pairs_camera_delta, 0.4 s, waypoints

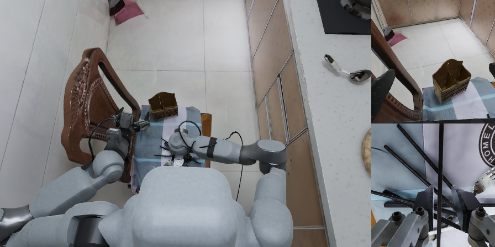R -19 203 1342, -1 38 93, -100 -7 2, 24. L -198 -56 1063, 15 -63 76, 98 17 -5, 100. Camera 1379, 1 -38 -92

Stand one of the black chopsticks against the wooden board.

R: position x=+3 y=+8 z=+17 rotation rx=+0.0 ry=+0.8 rz=+0.2 grip=-24 | L: position x=+0 y=+0 z=+0 rotation rx=+0.0 ry=+0.0 rz=+0.0
